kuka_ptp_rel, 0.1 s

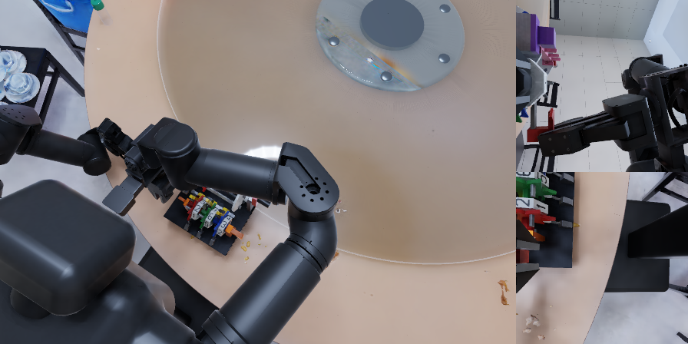R joints 94 -169 -80 -117 -4 14 79, 197 90 213, -25 -1 -97, -1 100 -1, 14. L joints 144 125 78 -78 77 -71 -64, 268 141 177, 0 -96 26, -100 0 -1, 26. Camera 162 -221 1010, 26 16 -95, 52 -85 0

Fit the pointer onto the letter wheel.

R: PTP_REL {A1 -0.02, A2 0.04, A3 -0.03, A4 0.32, A5 -0.01, A6 -0.31, A7 0.04}
R: GRIP(0.0)
L: GRIP(0.0)
